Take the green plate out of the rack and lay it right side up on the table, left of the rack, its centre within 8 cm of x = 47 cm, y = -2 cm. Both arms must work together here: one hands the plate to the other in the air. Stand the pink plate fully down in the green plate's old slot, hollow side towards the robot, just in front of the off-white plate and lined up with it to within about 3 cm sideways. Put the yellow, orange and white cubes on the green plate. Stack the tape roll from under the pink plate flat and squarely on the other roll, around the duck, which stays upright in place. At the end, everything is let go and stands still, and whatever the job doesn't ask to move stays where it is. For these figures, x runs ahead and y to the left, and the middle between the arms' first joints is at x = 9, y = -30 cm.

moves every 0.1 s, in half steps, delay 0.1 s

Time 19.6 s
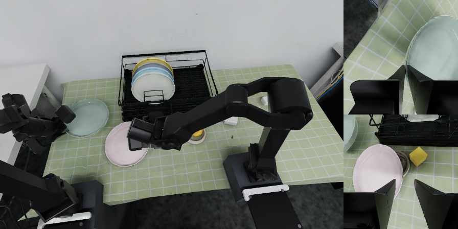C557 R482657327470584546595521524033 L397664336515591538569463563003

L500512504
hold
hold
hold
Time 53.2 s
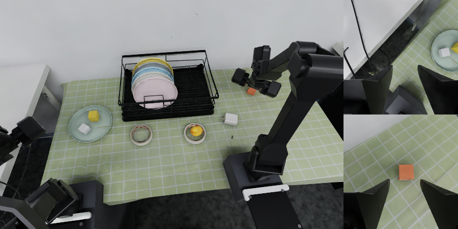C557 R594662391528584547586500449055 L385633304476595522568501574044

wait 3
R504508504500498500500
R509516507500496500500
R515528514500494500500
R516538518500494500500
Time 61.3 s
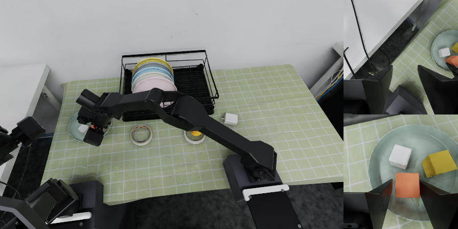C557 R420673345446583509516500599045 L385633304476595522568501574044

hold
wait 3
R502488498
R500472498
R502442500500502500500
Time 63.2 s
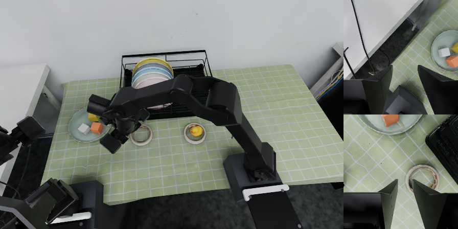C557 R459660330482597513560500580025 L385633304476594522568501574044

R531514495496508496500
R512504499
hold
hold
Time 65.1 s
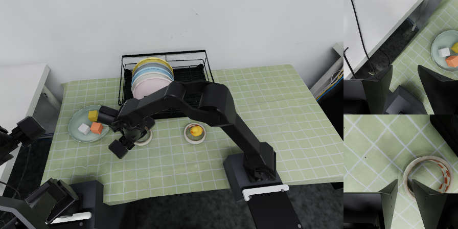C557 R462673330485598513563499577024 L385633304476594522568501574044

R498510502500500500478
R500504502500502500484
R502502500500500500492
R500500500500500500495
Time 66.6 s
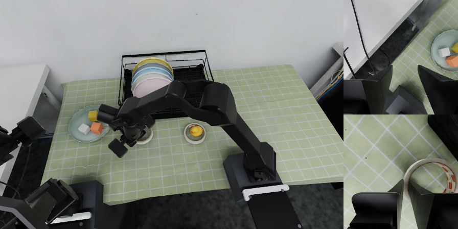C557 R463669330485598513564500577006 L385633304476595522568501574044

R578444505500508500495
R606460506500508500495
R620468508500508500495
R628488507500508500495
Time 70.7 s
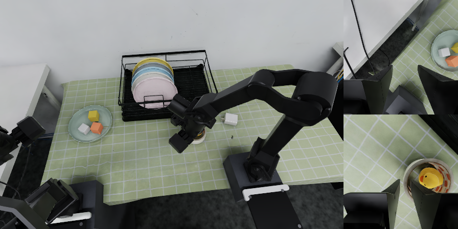C557 R516667332487598514571499571018 L385633304476594522568501574044

R529430513500500500512
R552430524500500500512
R572436536500500500522
R584438540500500500514
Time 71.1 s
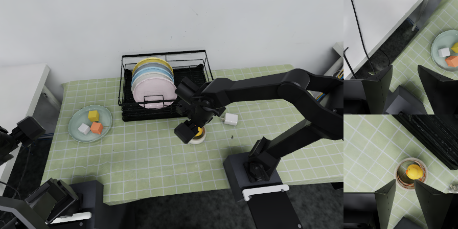C557 R523654336487598514571499570035 L385633304476594522568501574044

R576452537500500500518
R561460527502500500507
R538474518502500500509
R523482513
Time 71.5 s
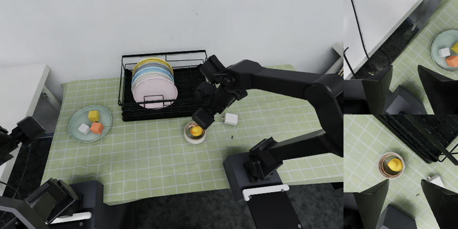C557 R536645342487598514571500570058 L385633304476594522568501574044

R509492505
R502496502
hold
hold
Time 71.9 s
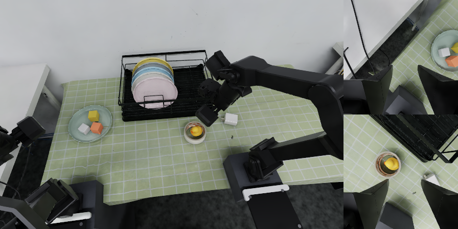C557 R538643343486598514571500570059 L385633304476595522568501574044

hold
hold
hold
hold
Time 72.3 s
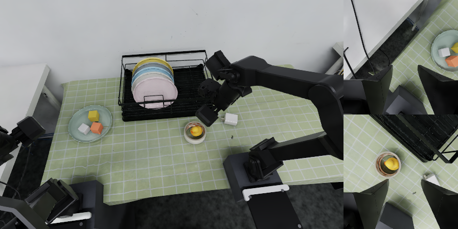C557 R538643343486598514571500570059 L385633304476595522568501574044

hold
hold
hold
hold
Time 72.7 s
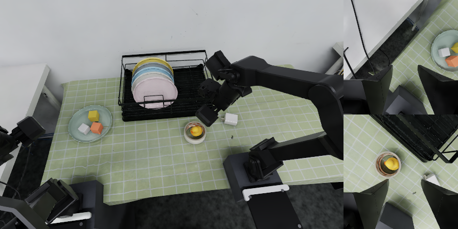C557 R538643343486598514571500570059 L385633304476595522568501574044

hold
hold
hold
hold
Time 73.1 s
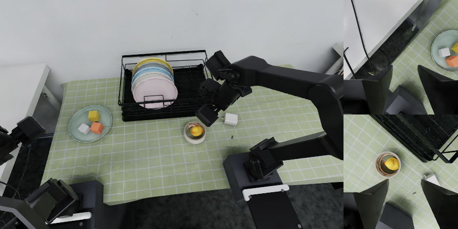C557 R538643343486598514571500570059 L385633304476594522568501574044

done
